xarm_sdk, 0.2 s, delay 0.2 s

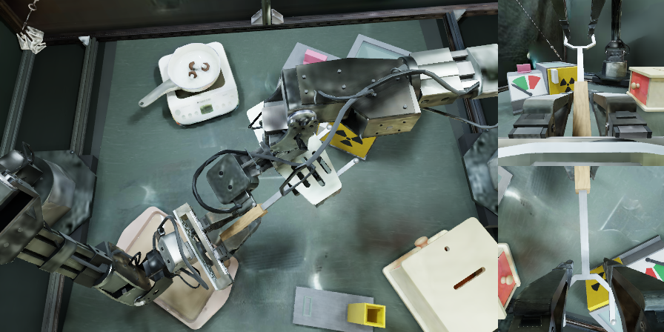R -34 -29 209, 0 0 -100, 87 50 0, 30. L -76 41 122, 49 -87 10, -87 -49 -1, 18. Camera -222 9 732, 36 5 -93, -3 -100 -7
right.set_servo_cartesian([-33.9, -28.6, 209.0, 179.9, 0.3, 119.8])
right.set_gripper_position(415)
left.set_servo_cartesian([-76.2, 41.4, 121.7, -8.4, -84.5, 127.6])
left.set_gripper_position(246)

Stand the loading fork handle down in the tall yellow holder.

right.set_servo_cartesian([-35.1, -28.4, 188.9, 180.0, 0.3, 119.8])
right.set_gripper_position(425)
left.set_servo_cartesian([-75.9, 41.7, 121.2, -8.7, -84.5, 128.0])
left.set_gripper_position(53)
